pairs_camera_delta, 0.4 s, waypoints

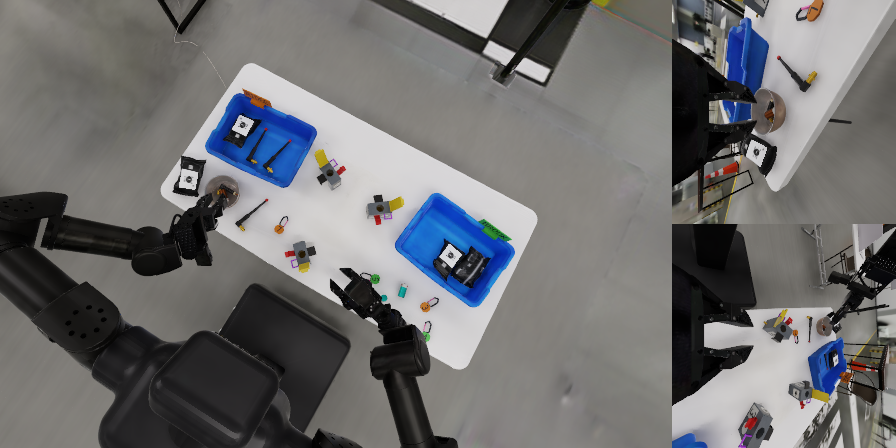R 8 160 1022, -52 -35 78, 68 -72 13, 36. L -383 -84 1094, 1 -52 85, -100 0 1, 33. Camera 1152, 0 -17 -98

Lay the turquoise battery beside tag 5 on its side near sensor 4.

R: position x=+55 y=+25 z=+2 rotation rx=-1.8 ry=+1.9 rz=-6.4 grip=+8 | L: position x=+0 y=+0 z=+0
